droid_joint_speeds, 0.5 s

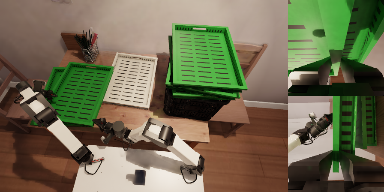R joints 72 139 76 61 1 -90, 196 292 115, 33 94 -3, -3 -3 -100, 11. L joints 51 119 90 -36 33 49, 366 621 98, 62 -6 -78, 8 100 -1, 16. Camera -177 -16 1004, 54 3 -84, 8 -100 2

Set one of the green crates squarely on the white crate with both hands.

[-0.05, -0.27, -0.64, 0.37, 0.02, -0.01, 1.00, -0.25, -0.36, -0.53, 0.29, -0.09, -0.20, 1.00]
